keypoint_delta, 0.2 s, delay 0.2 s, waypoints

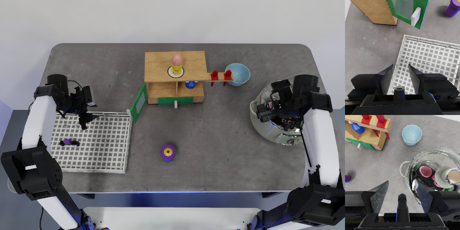R 344 719 389, -17 90 40, 95 4 30, 69. L -300 795 425, 38 88 27, 25 19 -95, 42. Camera 915, 1 89 46, 100 -1 0

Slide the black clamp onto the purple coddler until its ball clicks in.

R439552531453477388388506485 L429536422514465600444460564
